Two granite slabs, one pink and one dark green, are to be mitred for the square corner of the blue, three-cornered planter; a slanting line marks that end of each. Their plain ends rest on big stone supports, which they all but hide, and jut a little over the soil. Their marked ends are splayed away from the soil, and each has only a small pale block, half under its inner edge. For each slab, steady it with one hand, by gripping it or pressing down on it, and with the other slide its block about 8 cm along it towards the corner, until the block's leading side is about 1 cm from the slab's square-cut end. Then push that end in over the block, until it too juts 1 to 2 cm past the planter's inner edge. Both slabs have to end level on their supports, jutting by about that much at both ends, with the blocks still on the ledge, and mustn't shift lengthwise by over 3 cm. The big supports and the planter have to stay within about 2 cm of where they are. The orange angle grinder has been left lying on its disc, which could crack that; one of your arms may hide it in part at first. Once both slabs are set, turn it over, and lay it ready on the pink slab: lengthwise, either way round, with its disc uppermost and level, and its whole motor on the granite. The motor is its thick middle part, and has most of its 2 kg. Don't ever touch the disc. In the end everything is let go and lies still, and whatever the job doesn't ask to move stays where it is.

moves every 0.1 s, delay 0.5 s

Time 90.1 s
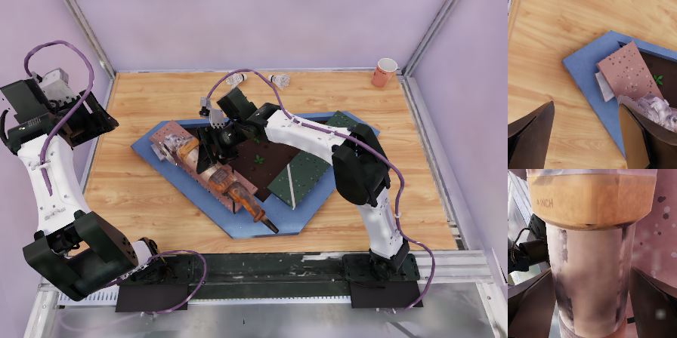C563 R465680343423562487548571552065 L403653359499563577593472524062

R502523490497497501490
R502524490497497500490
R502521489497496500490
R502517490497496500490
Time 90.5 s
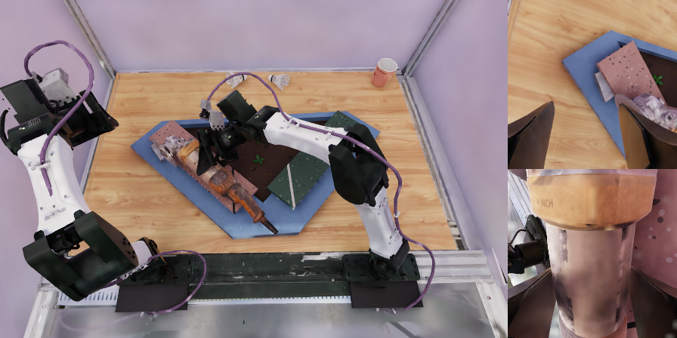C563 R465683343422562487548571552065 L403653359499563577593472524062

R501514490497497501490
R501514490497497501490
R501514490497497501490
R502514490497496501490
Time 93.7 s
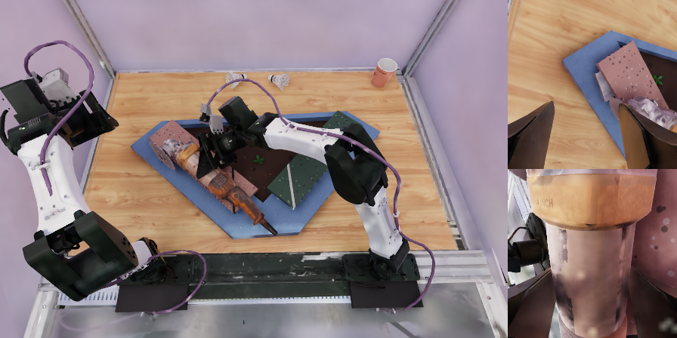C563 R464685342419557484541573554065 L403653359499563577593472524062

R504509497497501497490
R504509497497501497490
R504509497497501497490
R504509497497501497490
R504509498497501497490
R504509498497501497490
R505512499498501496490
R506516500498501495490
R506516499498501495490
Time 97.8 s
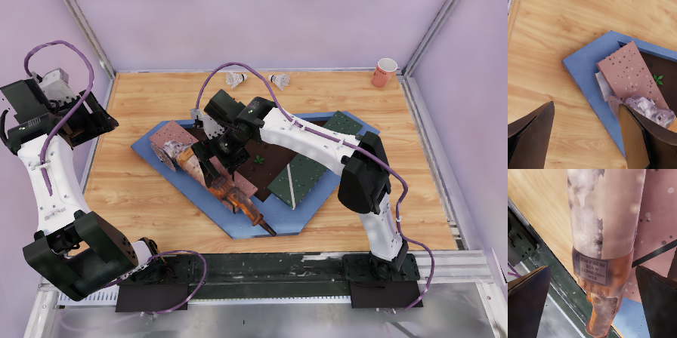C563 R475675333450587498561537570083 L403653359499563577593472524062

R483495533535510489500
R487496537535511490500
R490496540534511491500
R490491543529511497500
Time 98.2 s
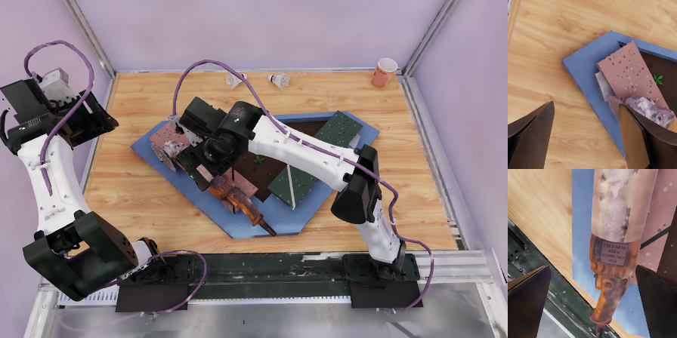C563 R471669328462591517562511578083 L403653359499563577593472524062

R491489545523510502500
R493488545518510506500
R490485545516509510500
R488487544515508511500
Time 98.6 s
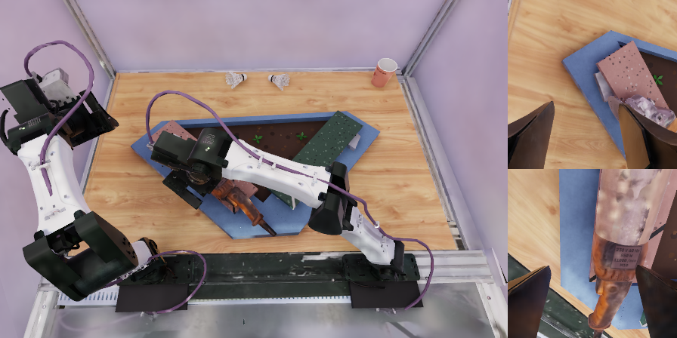C563 R469675325479591536559482579083 L403653359499563577593472524062

R486489543515508512500
R483482544516507514500
R480477544515507517500
R479476543514507517500
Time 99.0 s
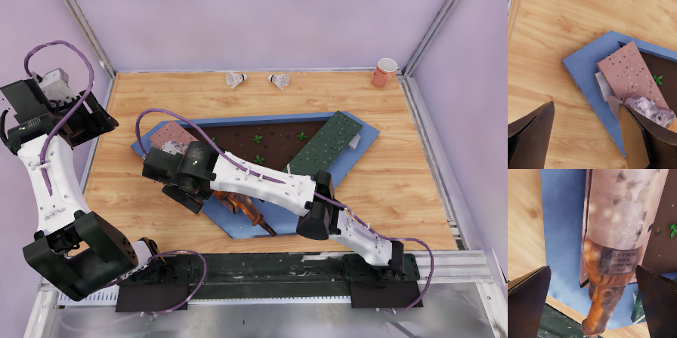C563 R470677326486589543558472577083 L403653359499563577593472524062

R479476543514507516500
R479476543514507516500
R479476543514507516500
R479476543514507516500
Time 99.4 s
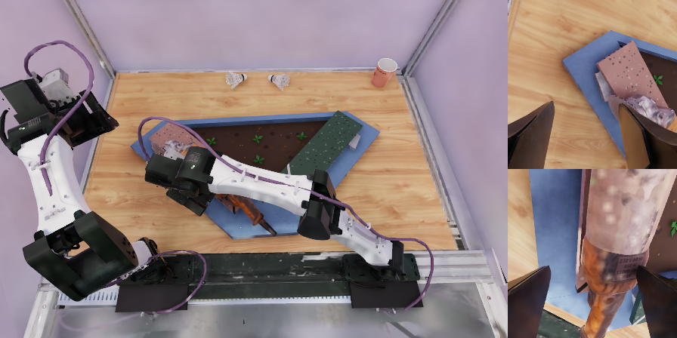C563 R471682326491589544556468576084 L403653359499563577593472524062

R479476543514507516500
R480476541514506516500
R482479533513505513500
R483483519510503510500
R485486507507500508500
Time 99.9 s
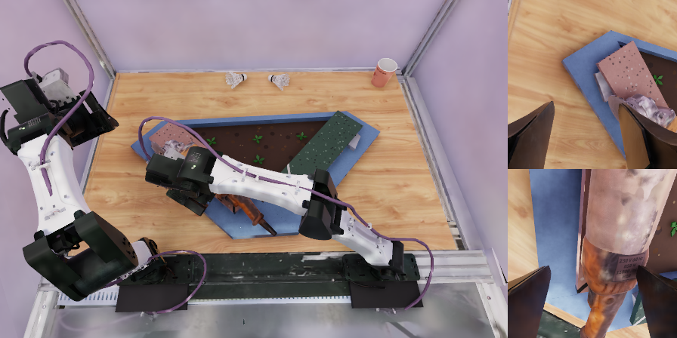C563 R471682327490589544557469576084 L403653359499563577593472524062

R487489502504499506500
R491494499502499504500
R496497496
R498497495
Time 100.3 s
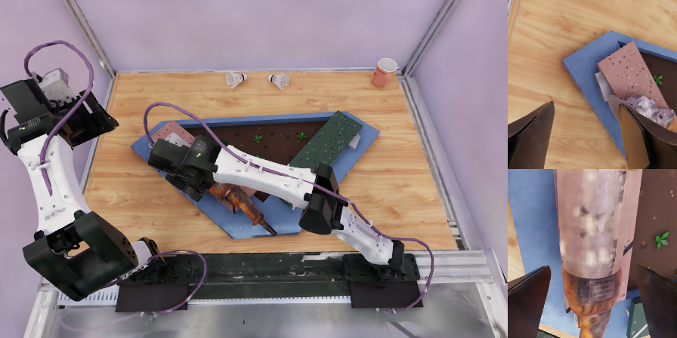C563 R469679336486585551564468570084 L403653359499563577593472524062

R499498495
R501499496
R502499497
R503499499
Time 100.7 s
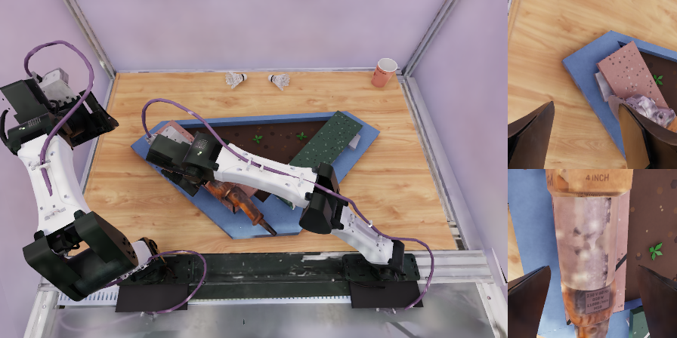C563 R466677339482581556567468568084 L403653359499563577593472524062

R503499499
R503501499
R503503499
R503505499
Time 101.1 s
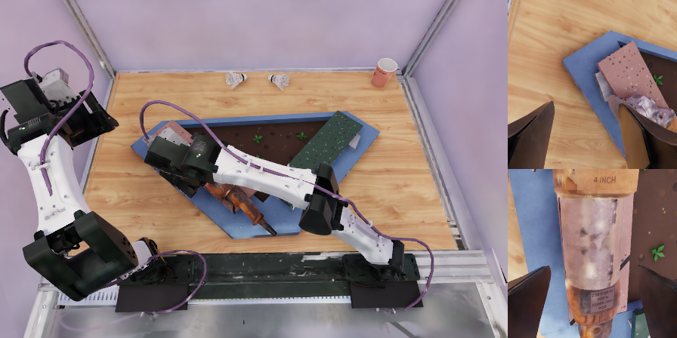C563 R465677338481581556566469568084 L403653359499563577593472524062

R502505499
R502504499
R501502499
hold
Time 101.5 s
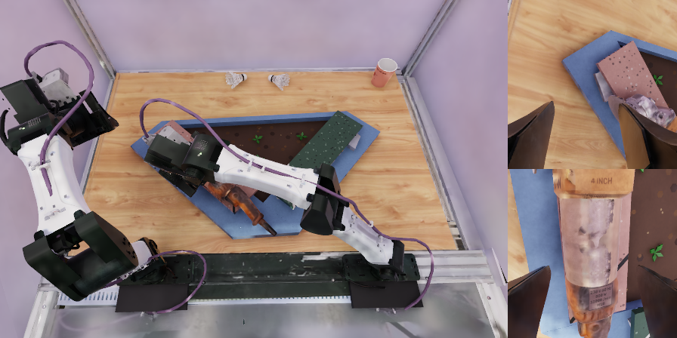C563 R465675338480580556567469568084 L403653359499563577593472524062

hold
hold
R499504502
R499508504
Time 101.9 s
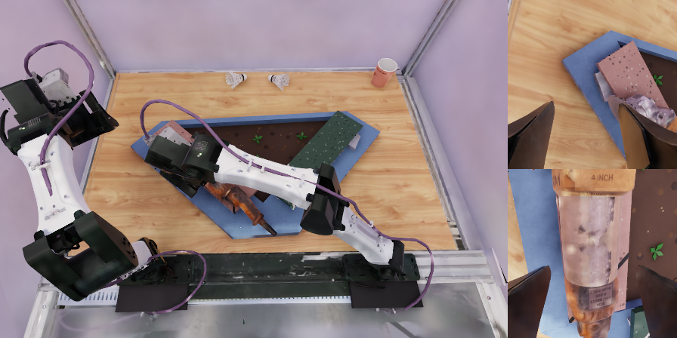C563 R466676338481581556566469568084 L403653359499563577593472524062

R499514507
R497518510500501500500
R494517512
R492514515501501504500
R494515514
R495515514
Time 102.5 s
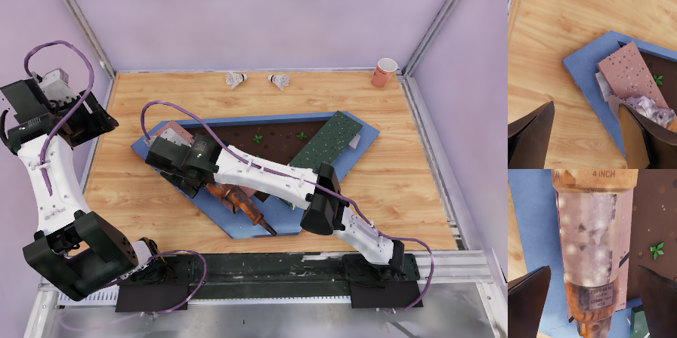C563 R467679337483582555565468569084 L403653359499563577593472524062

R494510513501500503500
R493509512501500503500
R495511512
R495511512501500502490
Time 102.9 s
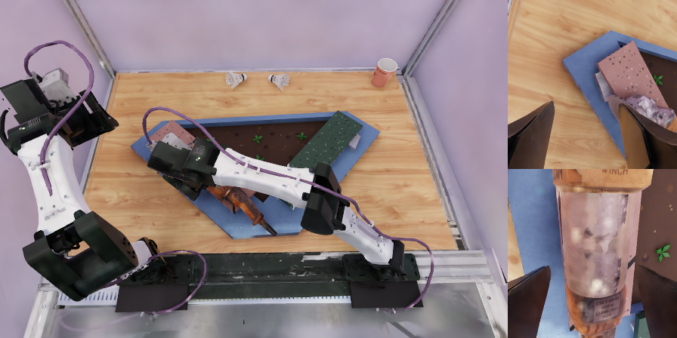C563 R466683338483582554565468569084 L403653359499563577593472524062

R496513512501500501490
R496511511501500502492
R496509510
R497509508
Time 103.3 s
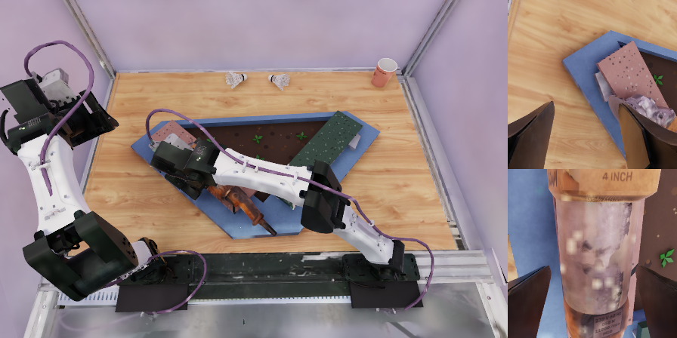C563 R466685340483582554565468569084 L403653359499563577593472524062

R496504508
R496501508
R496502507
R496502507
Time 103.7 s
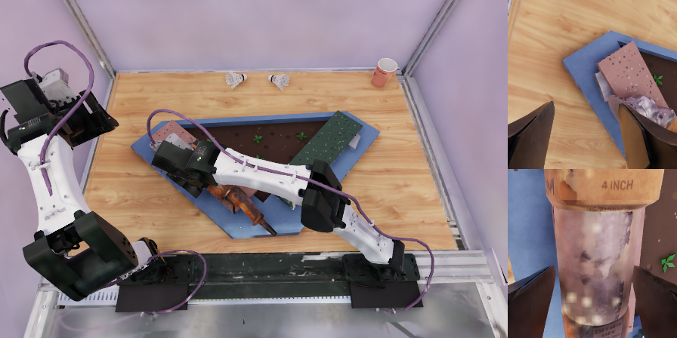C563 R466688341483582554565468569074 L403653359499563577593472524062

R497502507
R498502505
R499503502
R499503500
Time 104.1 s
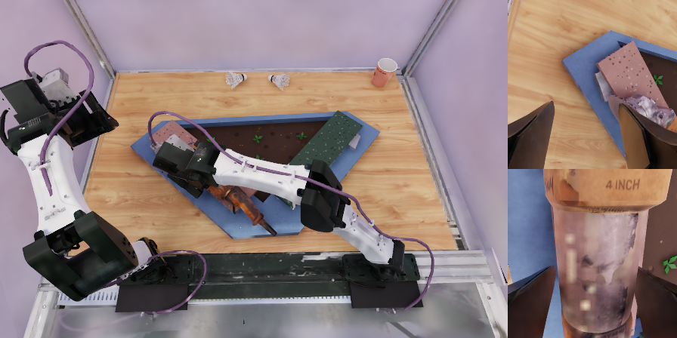C563 R466689342482582554565468569074 L403653359499563577593472524062

R500503499
R500503499
R500503499
R500503499
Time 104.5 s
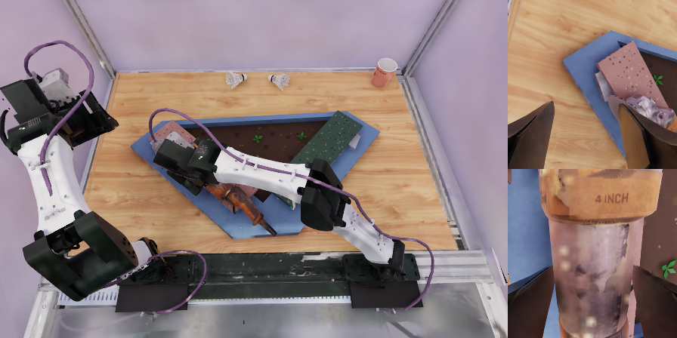C563 R465688344481581555566469568074 L403653359499563577593472524062

R500503499
R500503499
R500503499
R500503499
R500503499500500499460
R500503499500500499460
R500503499500500499460
R500503500500501499460
R501503500500501499460
R501497500
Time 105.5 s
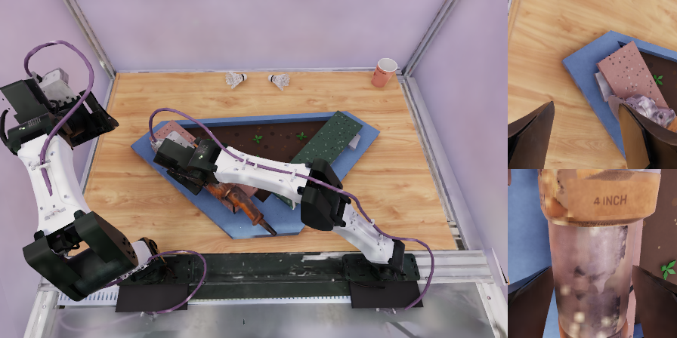C563 R465688344481581555566469568065 L403653359499563577593472524062

R501492501499500500490
R501483501499500501490
R500473501499500503490
R500464500498499505490
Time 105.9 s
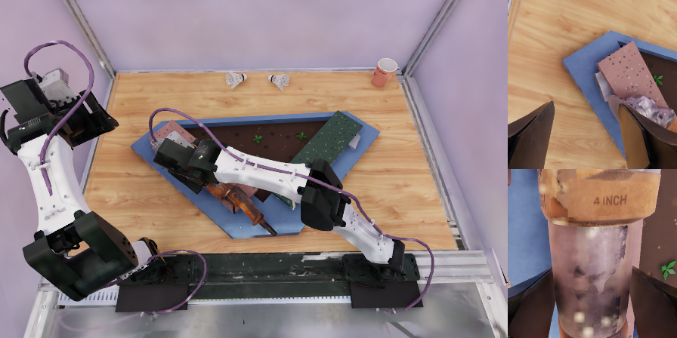C563 R465688344481581555566469568065 L403653359499563577593472524062

R500455500498499507490
R500449500493498512490
R500443499489497516490
R500440497486496520490
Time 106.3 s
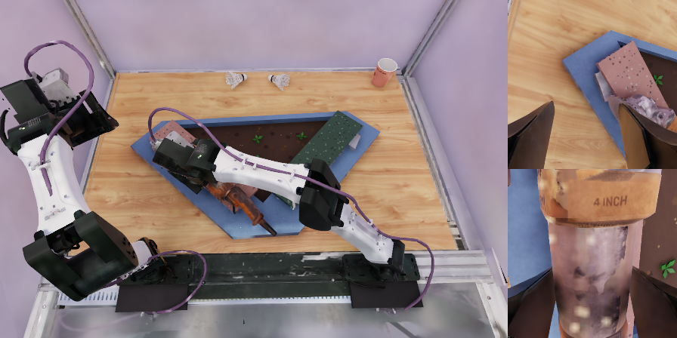C563 R465688344482582554566469568065 L403653359499563577593472524062

R499437496485496522490
R498435495484496524490
R498432493483496526490
R497430492482496527490
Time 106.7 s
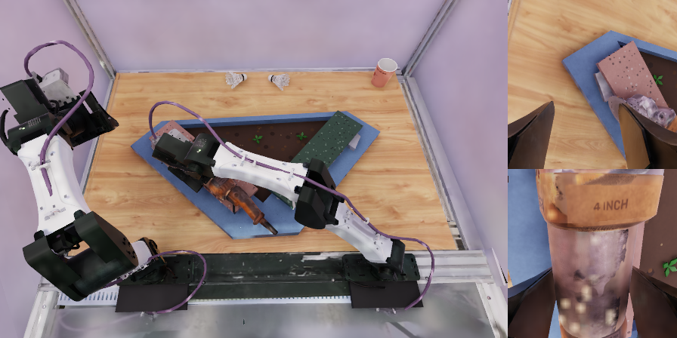C563 R466688344482587546566476571065 L403653359499563577593472524062

R497428490482495528490
R496429490487496525490
R495430489493497521490
R494428487492497522490
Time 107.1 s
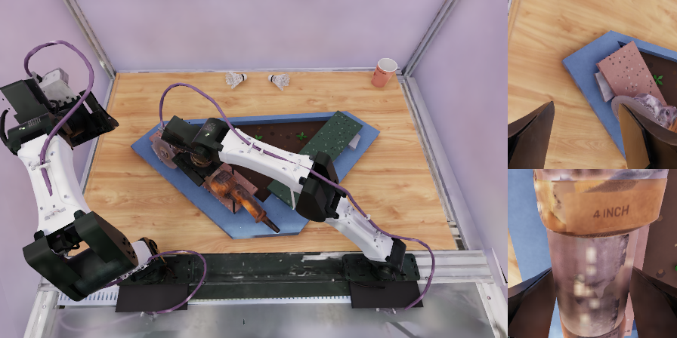C563 R467687344474592530567495574065 L403653359499563577593472524062

R494428487495497521490
R494428487495497521490
R493429487498497519490
R493429487499497518490
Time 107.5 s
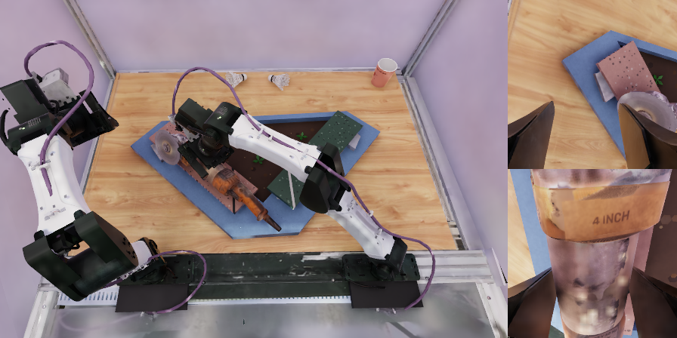C563 R468686345465593515567514573065 L403653359499563577593472524062

R492429487500498518490
R492429487500498518490
R492429487500498518490
R492430487501498517490
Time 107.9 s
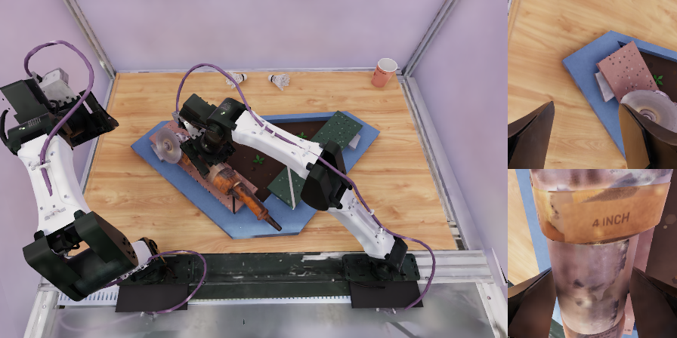C563 R468686345463592510567518572065 L403653359499563577593472524062

R493428487496497521490
R492429490497497521490
R490428494494497525490
R486427500494497529490
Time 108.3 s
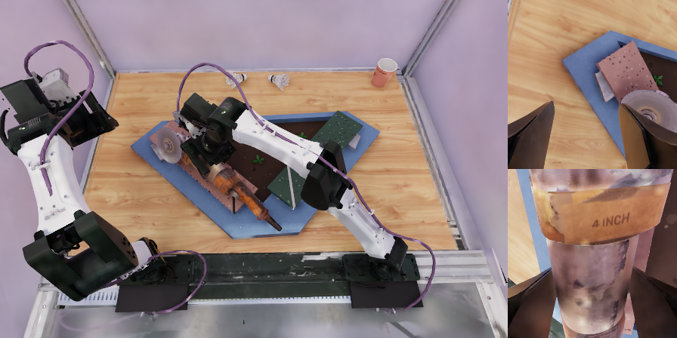C563 R468686345463592509567520572065 L403653359499563577593472524062

R484429506498498529490
R482430509503498527490
R482430507501497528490
R480428501496496532490
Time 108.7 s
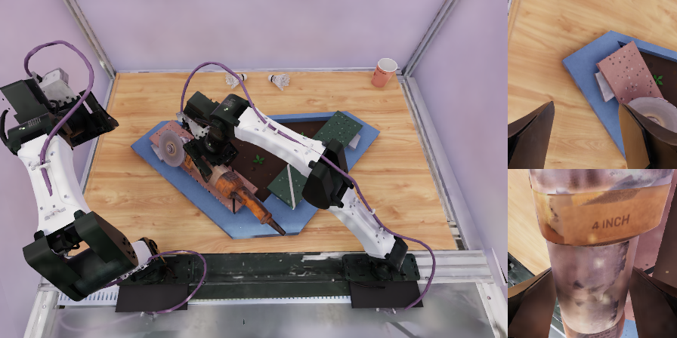C563 R471684340463593497567529569065 L403653359499563577593472524062

R478428498496495531490
R477430497499495529490
R478430496497495531490
R479428494492494534490
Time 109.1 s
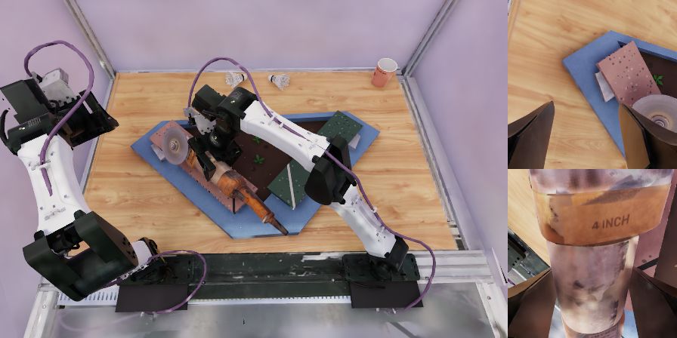C563 R473683342459591490568538563065 L403653359499563577593472524062

R479430493493494533490
R480429493490494534490
R482430492488493535490
R482432489490493533490
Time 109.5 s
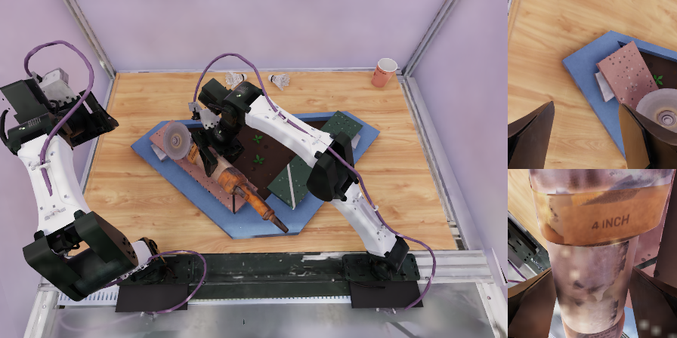C563 R473681342453587485566546560065 L403653359499563577593472524062

R481435487493492531490
R481438486496492528490
R482436485498492527490
R481435485498492527490
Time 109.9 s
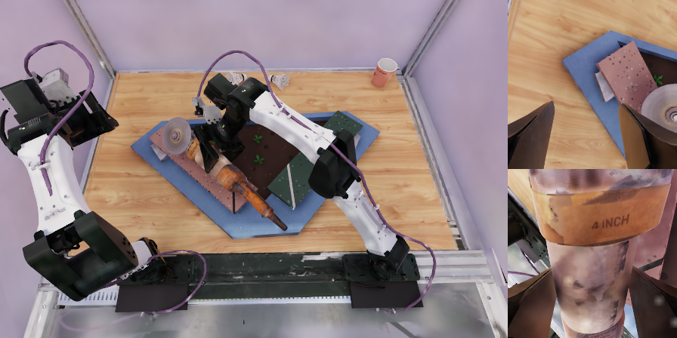C563 R472678343445581478563557553065 L403653359499563577593472524062

R482436485498492526490
R482437486499492526490
R484439486499493524490
R486445486499493522490
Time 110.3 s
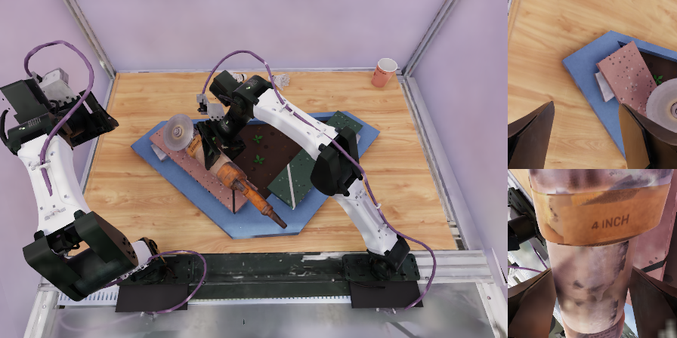C563 R472677344442577474561562549065 L403653359499563577593472524062

R488454487498493519490
R489469489497493515490
R490485491495494511490
R492497493495495507490
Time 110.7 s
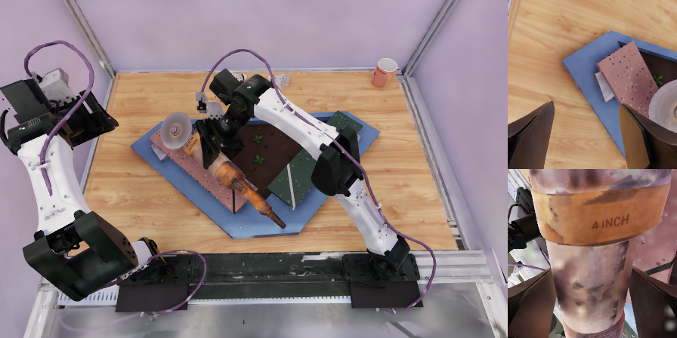C563 R471673344437574474557566550065 L403653359499563577593472524062

R493501495495496505490
R494501494495496505490
R495501493494496504490
R495501493494496504490
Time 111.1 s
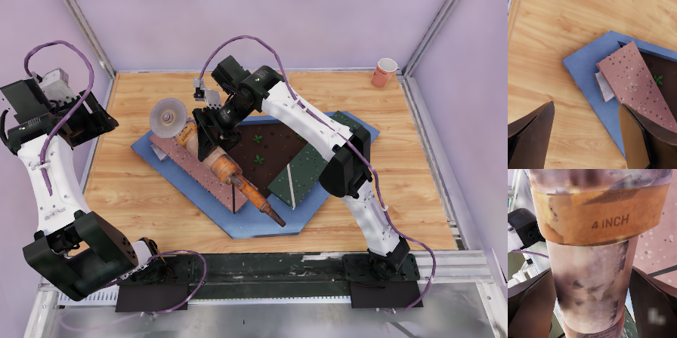C563 R469661342429566474547571553065 L403653359499563577593472524062

R496501492494496504490
R496501492493496503490
R496501492493496503490
R497500491493496503490
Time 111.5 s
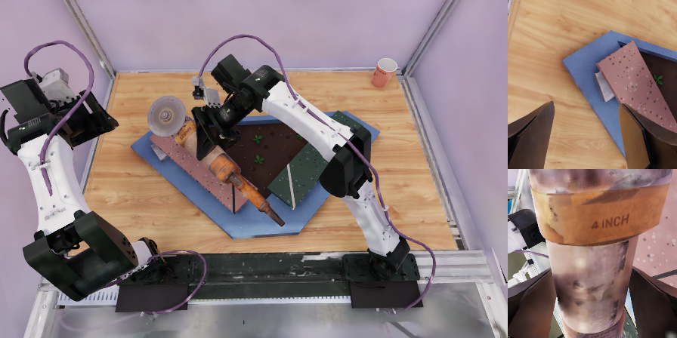C563 R468661343428565475546571554065 L403653359499563577593472524062

R497499491493496503490
R497497491494496504490
R498495491494496504490
R498492490495496505490
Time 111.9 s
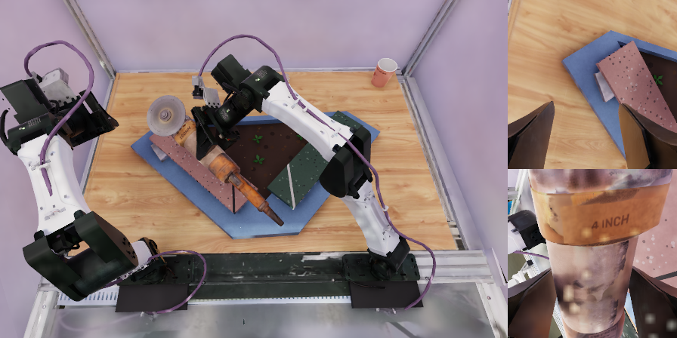C563 R468661343428565475545571554065 L403653359499563577593472524062

R498489490495496505490
R498489490495496505490
R498489490495496505490
R498494490495495505490
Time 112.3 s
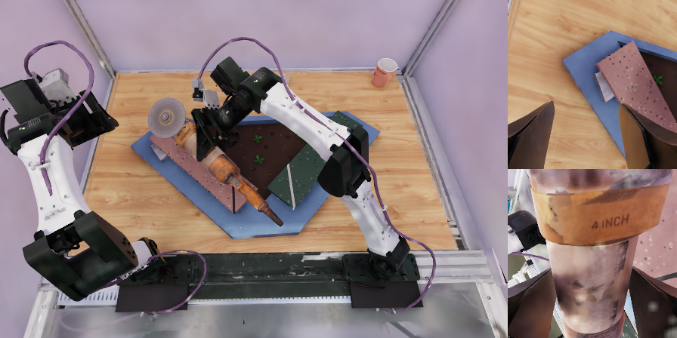C563 R468663343429566474547571553065 L403653359499563577593472524062

R499499489494495506490
R499508489493494506490
R500517488491493506490
R501519488491493505490
R501516488492493507490
R500513488493492510490
R499516488492491510490
R501516486492491509490
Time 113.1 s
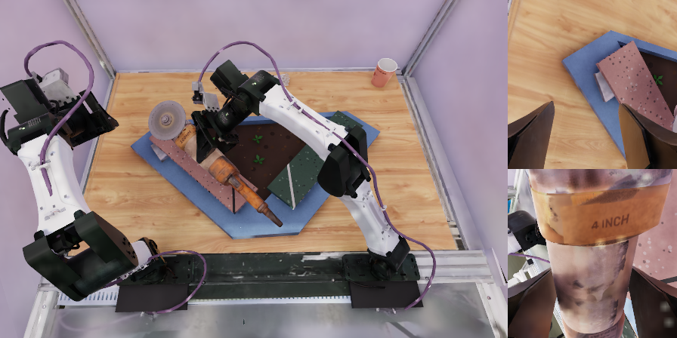C563 R468669343430566472547572551065 L403653359499563577593472524062

R501513485491491510490
R500513485491491510490
R501513485491492508490
R502512485491492507490
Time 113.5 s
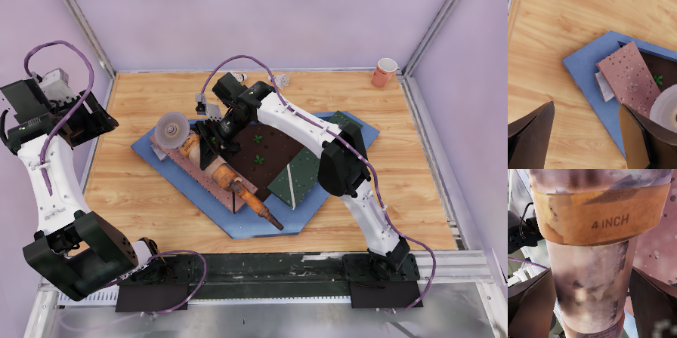C563 R468678343431566469548573549065 L403653359499563577593472524062

R501511484491493506490
R502512484491493506490
R503513483491493505490
R503512483491493505490
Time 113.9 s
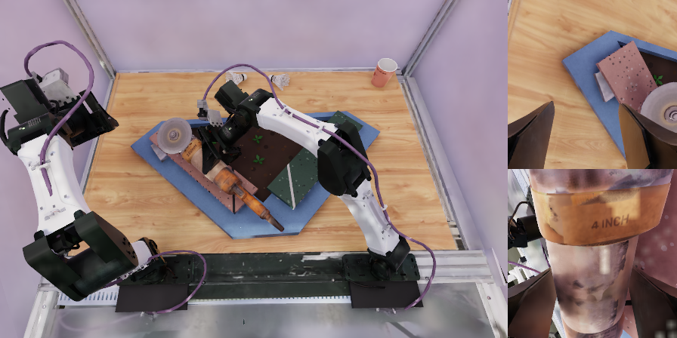C563 R469683343430564468545574550065 L403653359499563577593472524062

R501512485491494504490
R498511487491494503490
R496511489492494502490
R494510490492494502490
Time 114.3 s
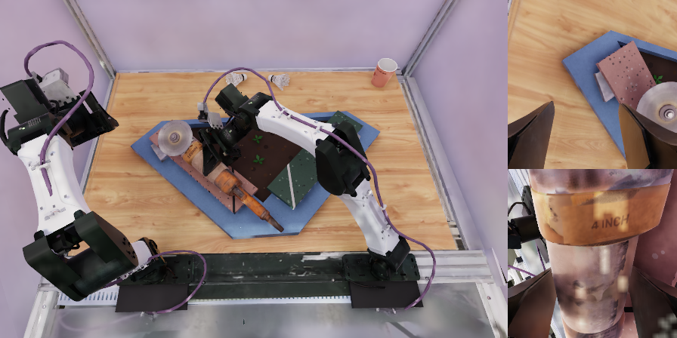C563 R468685343430563467543575550065 L403653359499563577593472524062

R494510492493495502490
R497510491494496501490
R498511490494496501490
R499511489494496501490
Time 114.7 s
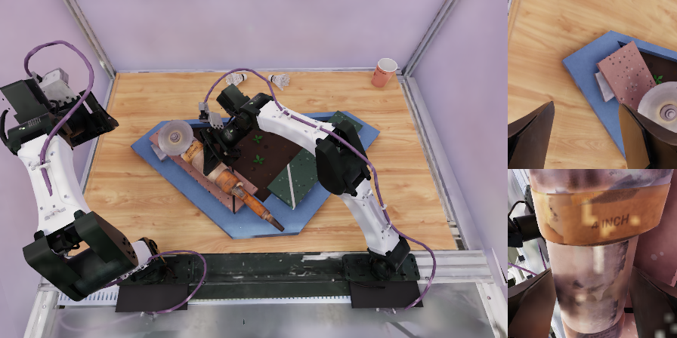C563 R468685343428561466541577549065 L403653359499563577593472524062

R499511490494496501490
R499511489494496501490
R499511490494496501490
R499510489494496501490
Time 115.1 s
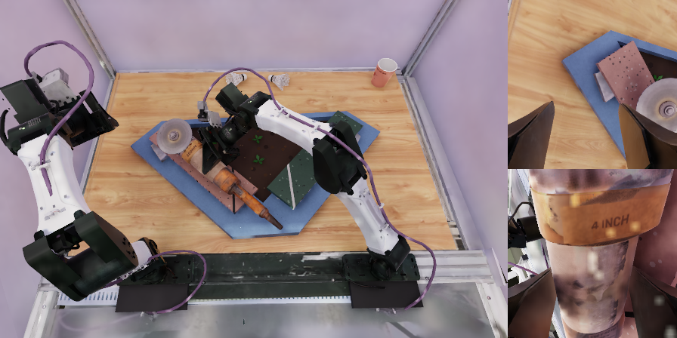C563 R467685344428560465540578548065 L403653359499563577593472524062

R499510490494496501490
R499509490495496500490
R499509490496496500490
R500509490497497499490
R501509490497497498490
R502509490497498498490
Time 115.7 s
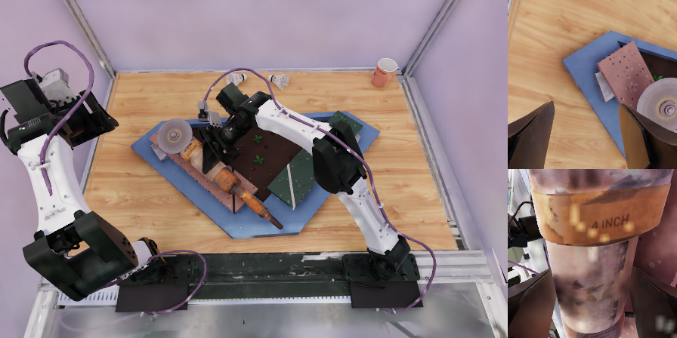C563 R467685344427558463539579547065 L403653359499563577593472524062

R502509491497498498490
R502509491497498498490
R502509491497498498490
R502508491497498498490
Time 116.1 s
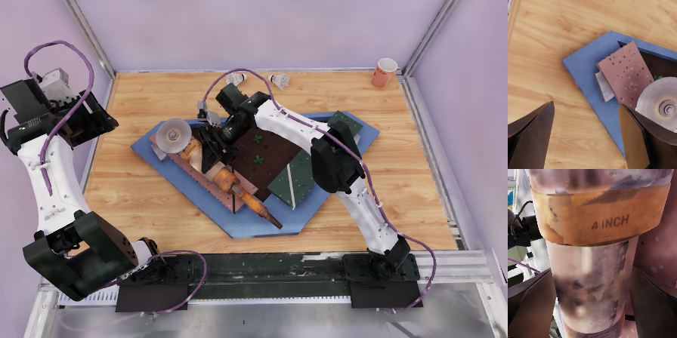C563 R467685344427556462537580547065 L403653359499563577593472524062

R502508492497498497490
R502508492498499497490
R502508493498499497490
R502508493497499497490
R503508494498500496490
R503508494498500496490
R503508494498500496490
R503508495498500496490
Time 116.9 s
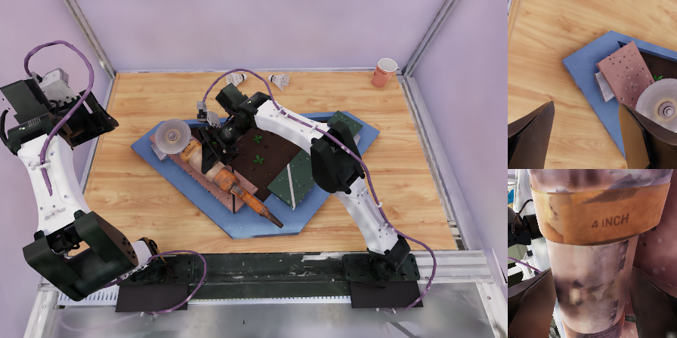C563 R466685344426555461536581547065 L403653359499563577593472524062

R503508495498501495490
R503508495498501495490
R503508495498501495490
R503508496498501495490
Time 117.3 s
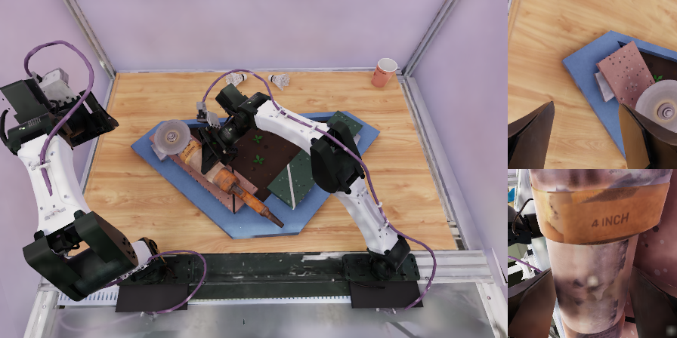C563 R466685344426555460535581547065 L403653359499563577593472524062

R503508496498501495490
R503508495498501495490
R503508496497502497490
R503508497496502498490
R504508498496504500490
R505509502496507500490
R506509506496509501490
R506510508496510501490
R506510510495510501490
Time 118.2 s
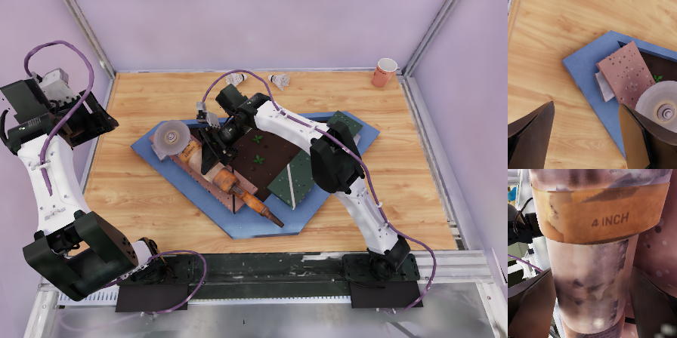C563 R466685343425552458532583546065 L403653359499563577593472524062

R506511511495511500490
R505511511497510498490
R504512511499509495490
R504512511500508493490
